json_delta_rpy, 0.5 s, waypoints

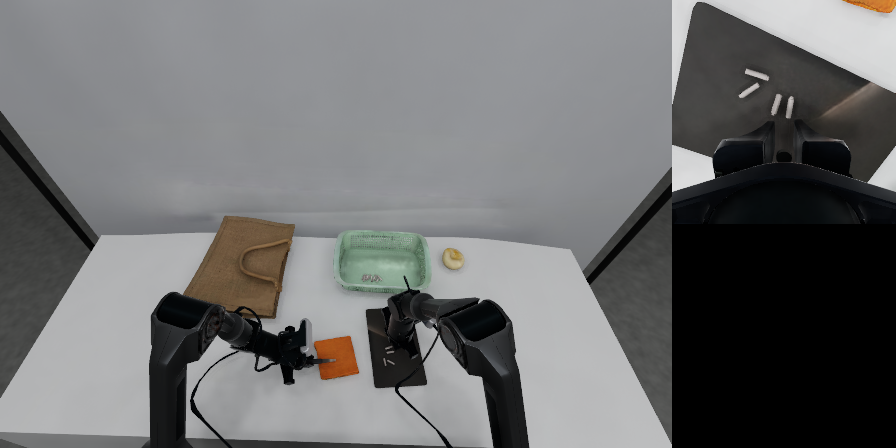R 338 -145 36, 2 1 -100, 88 48 2, 15. L 281 92 37, 8 -61 -79, 99 11 2, 13. Camera -89 -12 989, 67 4 -74, 4 -100 -2

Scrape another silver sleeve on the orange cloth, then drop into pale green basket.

{"right": {"position": {"x": -24.6, "y": 1.4, "z": 13.3}, "rotation": {"roll": -1.2, "pitch": 1.2, "yaw": 61.1}, "grip": 0.16}, "left": {"position": {"x": -0.2, "y": 0.1, "z": -0.1}, "rotation": {"roll": 0.0, "pitch": 0.1, "yaw": 0.0}, "grip": 0.00}}
